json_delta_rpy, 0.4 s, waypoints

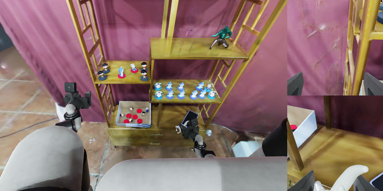R 530 -212 168, 90 34 -27, 35 -94 -2, 41. L 561 362 426, 98 -1 -17, -1 -100 0, 62. Base. Camera 60 63 891, 72 -2 -70, -2 -100 1

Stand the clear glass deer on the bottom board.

{"right": {"position": {"x": 25.4, "y": -0.6, "z": -11.3}, "rotation": {"roll": -0.5, "pitch": -0.3, "yaw": -1.7}, "grip": 0.05}, "left": {"position": {"x": 0.1, "y": 0.2, "z": -3.8}, "rotation": {"roll": -0.1, "pitch": 0.1, "yaw": 0.0}, "grip": 0.71}}
